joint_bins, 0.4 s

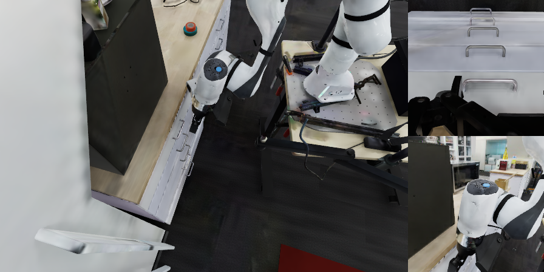R joints 2 31 22 -121 -45 154 72, 550 247 -9, 20 -4 -98, 22 98 0, 83. Camera 479 715 798, 4 -45 -89, -100 -8 0

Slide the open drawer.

done
